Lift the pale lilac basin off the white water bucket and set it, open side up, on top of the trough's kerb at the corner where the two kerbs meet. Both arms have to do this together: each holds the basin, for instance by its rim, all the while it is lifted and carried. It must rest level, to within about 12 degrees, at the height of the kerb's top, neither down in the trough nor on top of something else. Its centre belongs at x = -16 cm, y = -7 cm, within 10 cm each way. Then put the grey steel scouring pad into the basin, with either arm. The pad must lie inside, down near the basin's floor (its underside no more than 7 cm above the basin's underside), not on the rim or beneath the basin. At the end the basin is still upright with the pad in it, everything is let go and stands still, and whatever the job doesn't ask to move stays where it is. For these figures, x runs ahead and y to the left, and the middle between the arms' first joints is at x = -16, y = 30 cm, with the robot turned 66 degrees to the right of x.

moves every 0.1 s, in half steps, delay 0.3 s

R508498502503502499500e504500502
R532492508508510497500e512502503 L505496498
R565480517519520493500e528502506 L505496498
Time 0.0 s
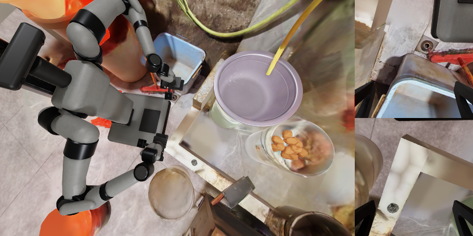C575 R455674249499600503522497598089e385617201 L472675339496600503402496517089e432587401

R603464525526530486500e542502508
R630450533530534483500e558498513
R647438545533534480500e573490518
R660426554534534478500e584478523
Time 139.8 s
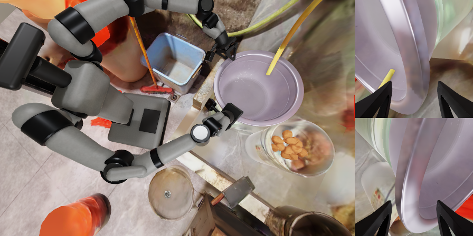C575 R548642286557576531549438561051e438597234 L552642360554577464458561568051e447578383

R506514507 L505512489
R504514506 L507510490
R504514506 L506510492
R504514506 L507510490
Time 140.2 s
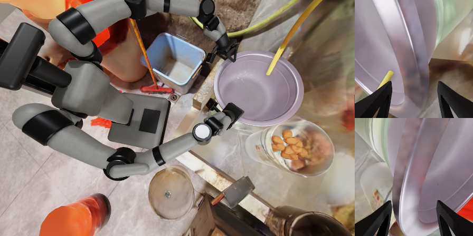C575 R550644287557576531549438561051e440599236 L554645359554577465458560568051e448580382

R504512506 L507510490
R504512506 L505512489
R504512506 L505512489
R505514504 L506512492
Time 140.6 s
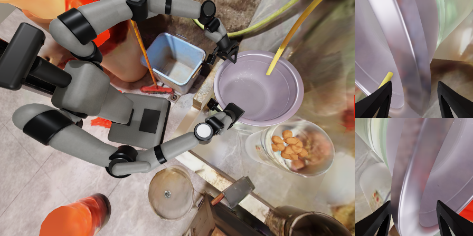C575 R551646287557576531549438561051e441599238 L555646359554577465458561568051e450581381

R504514506 L506510492
R504514506 L504510491
R502510505 L504508491
R500508504502500501460 L502506492500500500460
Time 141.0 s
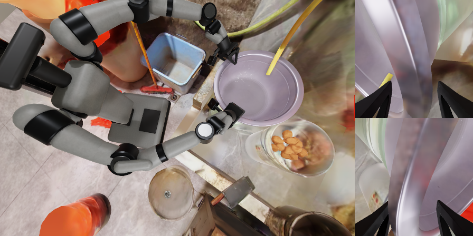C575 R552647288558576531549438561051e441600240 L556648358554577465458561568051e451582380

R499506502502500501460 L501504494500500500460
R499506502501500503463 L502500496500500500463
R499506502501500503484 L502502496500500500483
R498506504499500502486 L499502497500502500486
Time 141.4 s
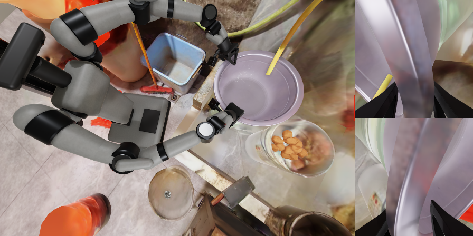C575 R552648288558576531549438561027e442600241 L556649357554576465458561568027e451583379

R498504504500500500486 L499502497500502500486
R498502504500500500486 L499504497502502501486
R499502502 L498504499
L498504499
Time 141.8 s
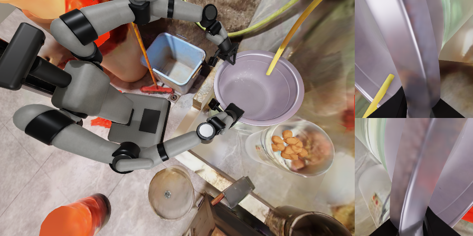C575 R553648288557576532550437560015e442601241 L557648357554576464458561567015e451583379

hold
hold
R499488502 L499490497
R499478502 L499476497
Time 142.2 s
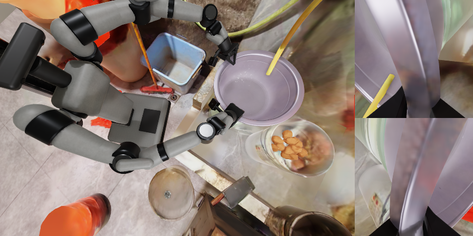C575 R553648288557576532550437560015e442601241 L557648357554576464459561567015e452583379

R498472499 L498468499
R501460498 L498462499
R503460497 L502464496
R500462496 L499464493
R494462495 L493464492
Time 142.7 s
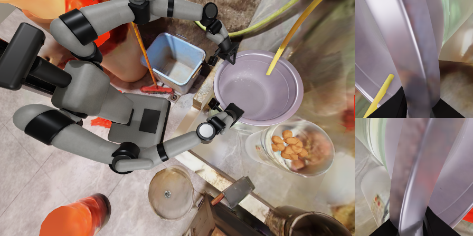C575 R552647288556577532551438559015e442600240 L556647357553577464458560568015e451582379

R492456494 L491458491
R494454493 L493458492
R494456493 L493460492
R494460493 L493466492
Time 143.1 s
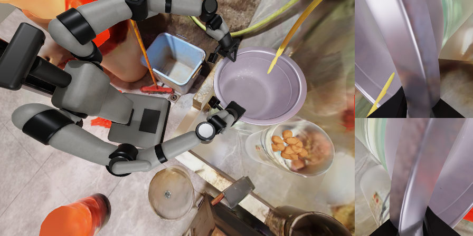C575 R551642288556577532551438559015e441598239 L556641357553577464458560568015e450579380

R498472495 L494476493
R499482497 L498486495
R501488498 L498492495
R501488498 L498492495
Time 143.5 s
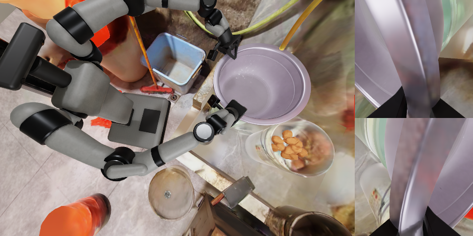C575 R550637287556576532551438559015e440596236 L554636356554576464458561568015e447576382

R501488498 L500492496
R501488498 L500492496
R501488498 L500492496
R500492500 L499494497
hold
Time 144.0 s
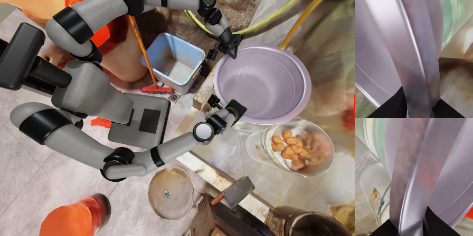C575 R550636287556576532551438559015e440595236 L554636356554576464458561568015e447576382

hold
hold
R489498495 L490500493
R479500488 L480500486
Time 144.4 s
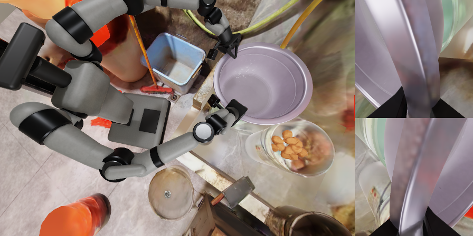C575 R550635287557576532550438560015e439595235 L554635356554576464458561567015e446575382

R474500484 L474500484
R474502484 L475500487
R476500485 L475498487
R477500483 L477498487
R477500483 L478498486
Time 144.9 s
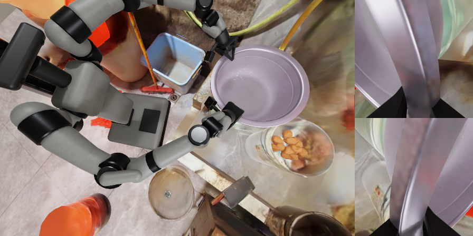C575 R546635285557576531550438560015e437594232 L551635353553576464458561567015e444573384

R477500483 L478498486
R476500485 L477496487
R476500485 L477496487
R479500484 L480496486
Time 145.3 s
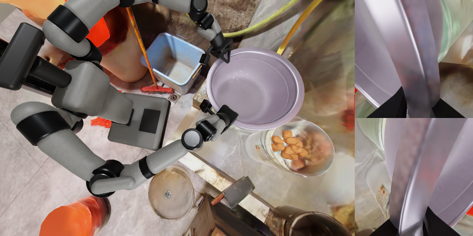C575 R540635281556576531551438560015e432593226 L545635350553577464458561567015e440570387

R477498483 L478496486
R477498483 L478496486
R477498483 L478496486
R477498483 L478496486499500497490
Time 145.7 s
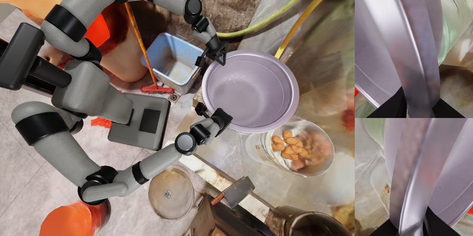C575 R535635278556577531551438560015e428591222 L539635347553577464458561568015e436568389

R479498484 L480496486
R479498484 L481496485
R477496483 L481496485
R477496483 L479496484
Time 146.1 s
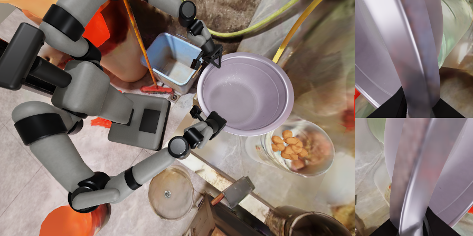C575 R530635276556577531551438560015e423590218 L534635344553577464458561567015e432566390

R478496486 L480496486
R476498485 L480494486
R476498485499500497490 L480496486
R477498483 L481494485498500495490
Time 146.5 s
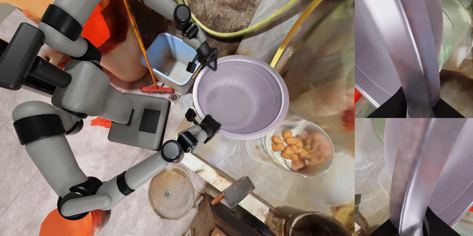C575 R525635273556577531551439560015e419588215 L530636341553577464458561567015e430565391

R479496484 L482494487
R478498486 L482496487
R476498485 L482496487
R476498485 L482494487
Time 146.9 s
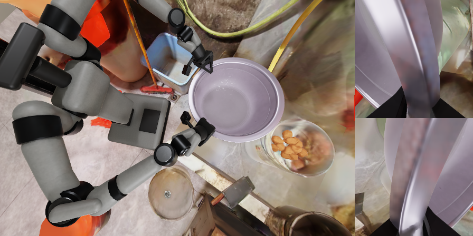C575 R520635270557577531550438561015e414586212 L524636339553577464458561567015e427563392

R476498485 L483494488
R475500487501502498490 L483494488
R475498487 L483496488
R476496485 L484496486
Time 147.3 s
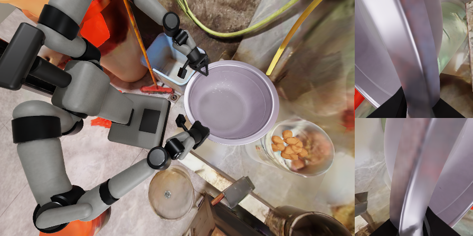C575 R515636267557577530550439561015e409583210 L519636335553576464458561567015e424562393

R479496484 L483496488499502497490
R480496486 L483496488
R477498487501502498490 L484496491
R475498488 L483496488
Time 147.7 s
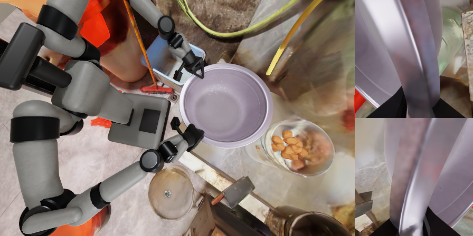C575 R509637264557577530551439561015e404581208 L513637333553577463458561567015e421561394

R477496487 L483498488
R480496486502502496490 L485496489
R478498486 L485496489500502496490
R477498487501502498490 L485496489
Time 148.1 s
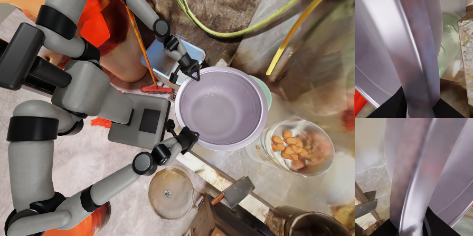C575 R503637261557577529551439560015e398578207 L508638330552577463458561568015e419561395

R480494486 L486496492
R480496486500502496490 L486498492
R479498488 L487500490500502496490
R479500488501502498490 L487500490
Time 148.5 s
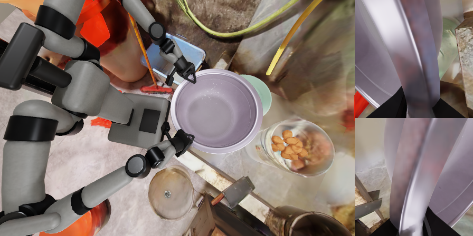C575 R498638259557577529552439560015e393576206 L504639327552577462459561568015e417560395

R479498488501504498490 L486500492500502496490
R477498487 L486498492
R476498489 L487498490500502496490
R480498486 L487498490
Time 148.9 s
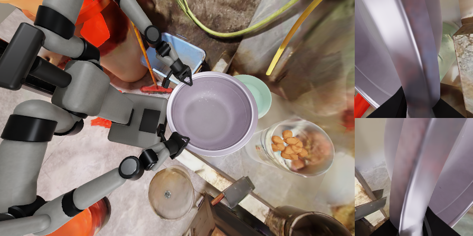C575 R493638256557577528553439559015e388574206 L499640325551577462460561568015e416560395

R479498488500502496490 L489498491500502496490
R478500490 L489500491
R478502490502502496490 L488502492500502496490
R479500488 L488502492500502496490
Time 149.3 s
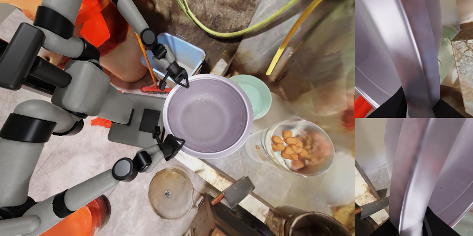C575 R488639254558577527554439558015e383572207 L495640323551577461461561569015e415560396

R478500490501502498490 L489502491500504496490
R477500492501502498490 L489502491
R477502492500502496490 L489502491
R477504492 L491502491500502496490
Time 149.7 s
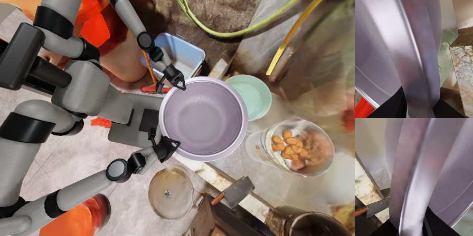C575 R483641252558577526554439558015e378570207 L491642321550577460462561569015e414560396

R480502491502504496490 L490502493
R482502492e481486513 L492504494500504496490
R479504493501502498490e483486514 L491506491
R485500493500502496490 L493506492500502496490
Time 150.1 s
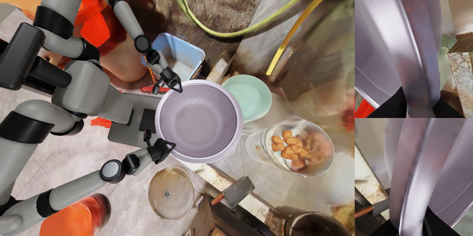C575 R477642250559577525556439557015e373568209 L486644318549577459463561570015e414560396

R489498491498502495490 L495504491
R480508491500504496490 L491510491499504497490
R477510492 L490510489499506497490
R480508491501502498490 L492510490
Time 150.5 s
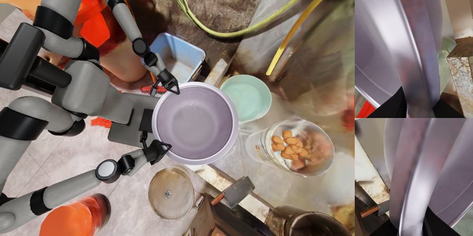C575 R472644249560577524557439555015e369566211 L483645317549576458465561571015e414560396

R481506489501502498490 L490510489
R479510493501504498490 L491512491500504496490
R478514494 L491514491500506496490
R480516495501504498490 L493514492499506497490
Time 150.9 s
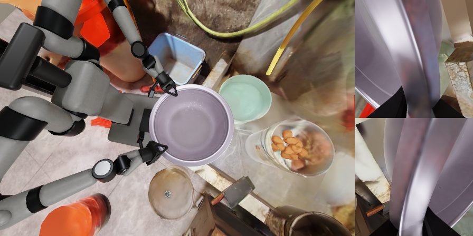C575 R467646248560577522558439554015e365566212 L480647315548577457466561571015e414561396

R481516493 L493516490
R478514494499504497490 L493518492499504497490
R479514493 L491518491
R480514495501504498490 L493516492499504497490
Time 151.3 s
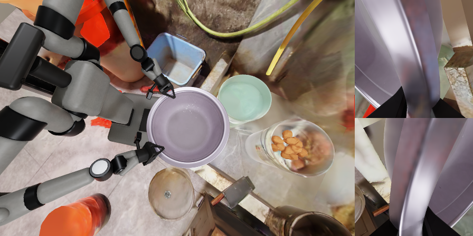C575 R462649246561577521559439553015e362565213 L477650314547576456468561572015e416561395

R482514492 L493516492499504497490
R482516496501504498490 L494520493499504497490
R482518496499504497490 L494522493499506497490
R481520498 L496524494499506497490
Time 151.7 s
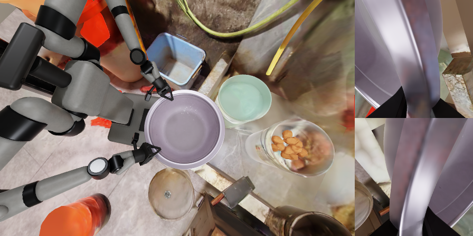C575 R457653245561577519561439552015e359565214 L473654312546577454470561573015e419562395

R484520497498504499490 L498524495
R484520497 L496524494499504497490e520524505
R484520497498504499490 L495526496499506497490e517526506
R482520496 L495524496
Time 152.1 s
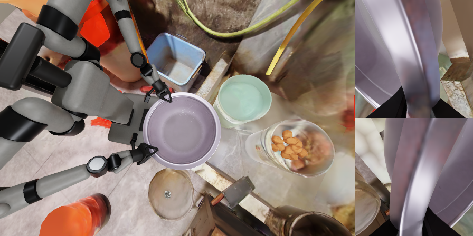C575 R452657245561577516562440550015e357565215 L470659311544576453472562573015e422565394

R484518497501504498490 L495522496499504497490
R486520498499504497490 L498524495499504497490
R487524500498504499490 L497530497498504499490
R487524500 L499530497
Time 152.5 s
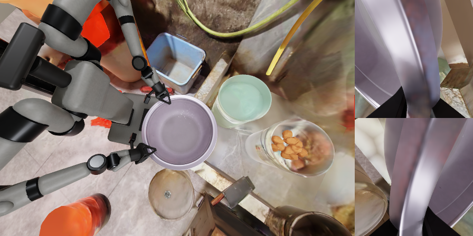C575 R448661244561578514564441549015e357566215 L468664310542576451473562574015e425568394

R487526500499502502490 L499528497496504498490e518530504
R487526500 L500528496e515532505
R488526501498502499490 L499532497498504499490
R488524501 L498532499
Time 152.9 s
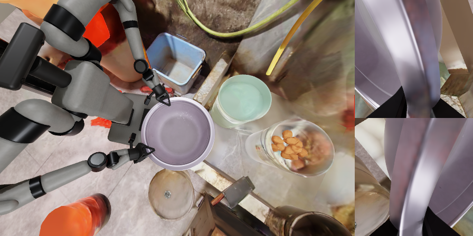C575 R445665244561578511566442548015e358567215 L467669310541576449475563574015e429572393

R489524499499502497490 L498528495496504498490
R492524498499502497490 L499530497
R493526501 L501530498498504499490
R493528501498502499490 L501530498e511534505
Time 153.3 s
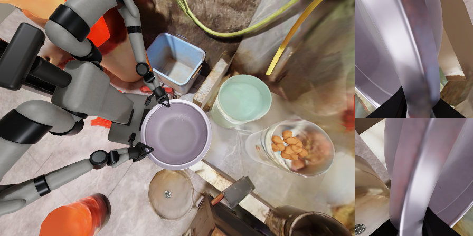C575 R442671244560579509567443547015e360568213 L465675309539576448476563573015e432577394

R493528501 L501532498496504498490e507538508
R490530502 L497532501
R490530502500500500490 L495534502
R496524500 L500530496499504497490
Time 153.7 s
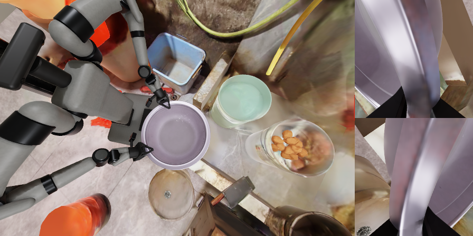C575 R440675244561579507568443546015e364571211 L464680309538575446477564573015e435581393

R494524499498502499490 L500530496
R497516501 L503518497
R500516500 L505516498497502497490e500524504
R503518499 L504520500e502528505
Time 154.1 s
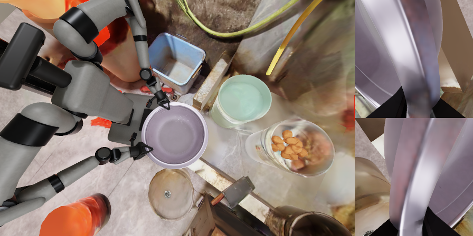C575 R438680244560580506570445546015e368574209 L463686309536575445477564573015e437587393

R499524502 L501524503
R498522504 L502522501
R499520502 L503520497
R502516501 L503518497
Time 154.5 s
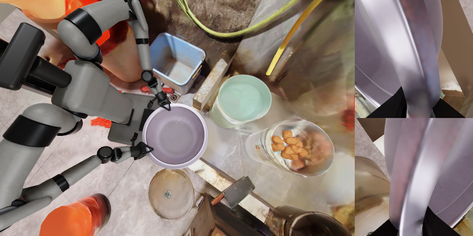C575 R438683244560580505570445546015e371576208 L463689309537574444478565572015e438591393

R503516499 L505516498
R503514499 L505514498
R504512500 L505512498
R503510499 L507510499
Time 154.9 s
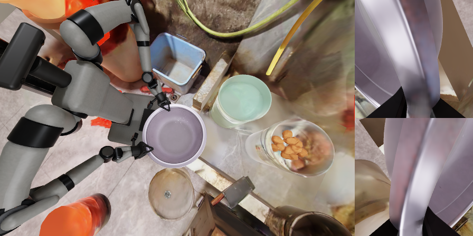C575 R436687245559581505570446546015e374579207 L461693309536575444478565573015e439593393

R503510499 L508510497
R503510497 L508510497
R504510500 L507512499
R504510500 L507512499
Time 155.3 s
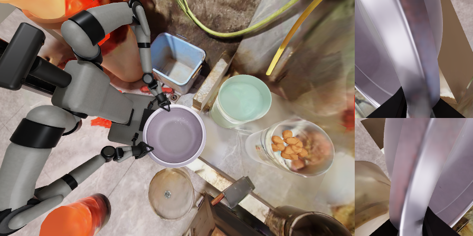C575 R436689245559581505570446546015e375581206 L461695309536575444478565573015e439595392

R504510500 L507512499499502497490
R503510499 L507510499
R504510500 L507512499
R505512502 L507514499
